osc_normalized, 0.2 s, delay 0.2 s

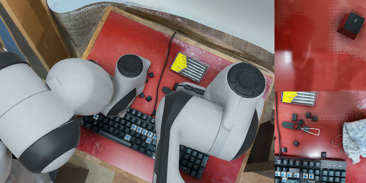R 332 -232 303, -1 2 -100, -3 -100 -2, 78. L 376 1 27, -1 1 -100, 99 -11 -1, 21. Camera 117 -108 1166, 23 8 -97, 31 -95 0

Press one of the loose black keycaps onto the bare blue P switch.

[0.000, 0.000, 0.000, 0.000, 0.000, 0.000, -1.00, 0.002, 0.000, -0.003, 0.000, 0.000, 0.000, 0.41]
